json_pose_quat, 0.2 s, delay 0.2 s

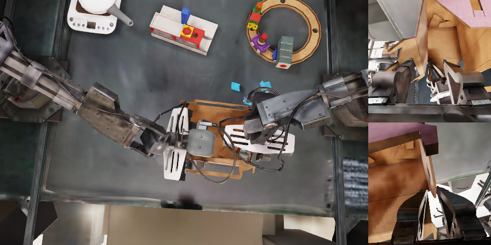R -177 -154 150, -24 -11 -96, -14 -98 15, 12. L -174 -32 201, -5 -71 -71, 100 -7 0, 49. Camera -259 20 928, 20 0 -98, 6 -100 1
{"right": {"position": [-0.177, -0.154, 0.150], "rotation": [0.064, 0.988, -0.078, -0.116], "gripper": 0.012}, "left": {"position": [-0.174, -0.032, 0.201], "rotation": [0.261, 0.675, 0.631, -0.280], "gripper": 0.049}}

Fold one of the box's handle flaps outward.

{"right": {"position": [-0.180, -0.151, 0.160], "rotation": [0.053, 0.988, -0.078, -0.122], "gripper": 0.010}, "left": {"position": [-0.147, -0.028, 0.222], "rotation": [0.265, 0.672, 0.630, -0.286], "gripper": 0.050}}
